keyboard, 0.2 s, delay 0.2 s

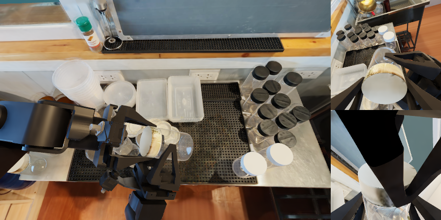R -16 339 91, 33 -46 82, 44 -70 -57, 57. L -48 316 92, 85 53 0, -13 22 -97, 60. Camera 576, -4 89 45, 100 4 0

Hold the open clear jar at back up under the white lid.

R> x15 L> a1 s1 i14 e9 x15
